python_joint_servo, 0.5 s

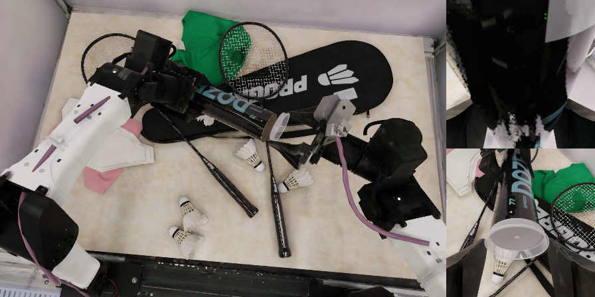R joints 18 78 52 11 -44 -15, 347 -80 231, 44 88 -20, 90 -44 4, 65. L joints -16 111 93 -42 16 -89, 438 98 140, 37 -39 -84, 83 -26 49, 62. Camera 154 23 771, 25 2 -97, 10 -99 0
right.servo_j([0.310, 1.358, 0.903, 0.189, -0.776, -0.257])
right.gripper.move(0.065)
left.servo_j([-0.282, 1.936, 1.617, -0.735, 0.273, -1.549])
left.gripper.move(0.062)

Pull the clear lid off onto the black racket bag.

right.servo_j([0.261, 1.312, 0.878, 0.077, -0.832, -0.300])
right.gripper.move(0.059)
left.servo_j([-0.280, 1.929, 1.612, -0.736, 0.279, -1.549])
left.gripper.move(0.021)
